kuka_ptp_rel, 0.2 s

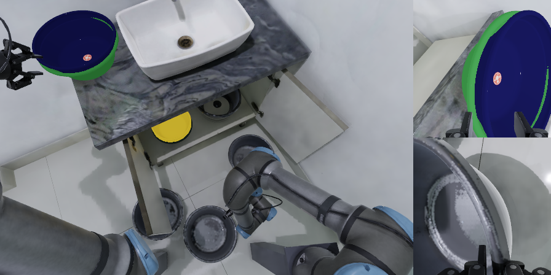R joints -53 -216 -78 25 126 2, 213 -116 -659, -32 47 -82, 47 -67 -57, 15. L joints -50 -112 -102 -35 53 -32, 690 498 176, 62 -26 -74, 67 -31 68, 47. Camera 155 4 752, 38 -4 -93, -9 -100 0

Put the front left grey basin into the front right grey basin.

R: PTP_REL {A1 -5.31, A2 4.05, A3 -6.19, A4 3.62, A5 -2.05, A6 4.75}
R: GRIP(0.2)
L: GRIP(47.7)
